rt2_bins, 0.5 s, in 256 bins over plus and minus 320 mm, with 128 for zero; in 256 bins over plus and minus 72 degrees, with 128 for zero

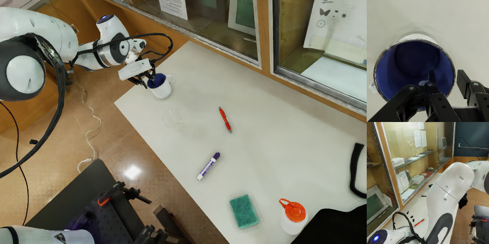R 581 412 79, 0 0 -100, -87 50 0, 35. Camera 388 -391 714, 18 61 -78, 70 -63 -33

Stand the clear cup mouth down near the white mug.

0 121 116 146 115 125 138 37
